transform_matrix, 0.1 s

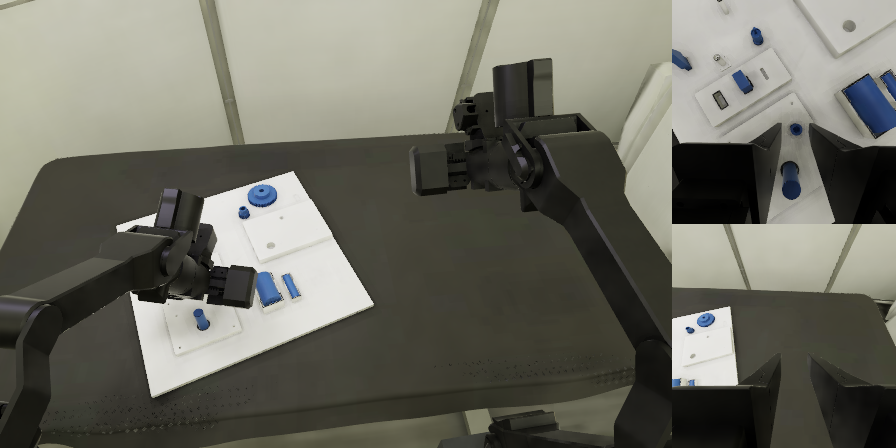R 347 -253 271, 76 -1 -65, -1 -100 0, 24. L 344 144 57, 41 -13 -90, -29 -96 0, 25. Camera -119 0 707, 66 -10 -75, -15 -99 0
right matrix: 0.650 -0.008 0.760 0.347 -0.006 -1.000 -0.005 -0.253 0.760 -0.001 -0.650 0.271; gripper: 0.024
left matrix: 0.861 -0.295 0.414 0.344 -0.266 -0.956 -0.126 0.144 0.433 -0.002 -0.902 0.057; gripper: 0.025

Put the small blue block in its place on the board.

right matrix: 0.650 -0.009 0.760 0.347 -0.007 -1.000 -0.006 -0.253 0.760 -0.001 -0.650 0.271
left matrix: 0.898 -0.183 0.401 0.373 -0.164 -0.983 -0.080 0.161 0.409 0.006 -0.913 0.062
